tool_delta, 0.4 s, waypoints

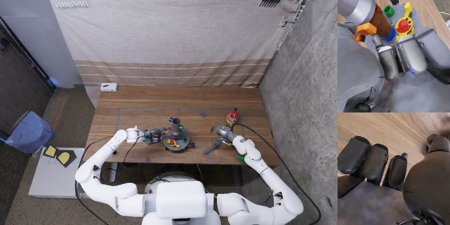R 292 1237 587, -27 96 4, -4 3 -100, 46, tips -53 -138 233, -53 -192 234, -22 -142 136, 2 -144 130, 17 -149 127. L -38 1201 607, 99 4 13, -3 99 -10, 31, tips -73 149 215, -71 187 216, -40 150 120, -16 154 117, 1 158 112. Camera 1402, -1 84 54, 100 2 0

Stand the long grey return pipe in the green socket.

R515519549497524466497i500501500r500500500 L499501440483511523517t497493501i496509501l500500500
